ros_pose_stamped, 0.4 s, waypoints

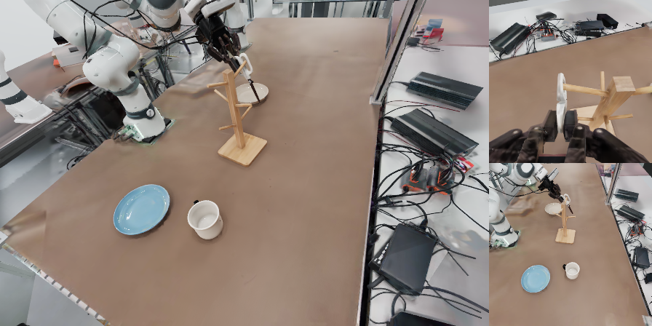R 474 119 312, 61 -19 -77, -30 -95 -1, 6. Camera 840 -533 644, -35 56 -75, 90 41 -12
pose: {position: {x: 0.4743, y: 0.1190, z: 0.3116}, orientation: {x: 0.929, y: -0.145, z: 0.338, w: 0.047}}
gripper: {position: 0.0061}

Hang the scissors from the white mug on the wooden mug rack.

pose: {position: {x: 0.4710, y: 0.0986, z: 0.2996}, orientation: {x: 0.928, y: -0.144, z: 0.340, w: 0.047}}
gripper: {position: 0.0000}
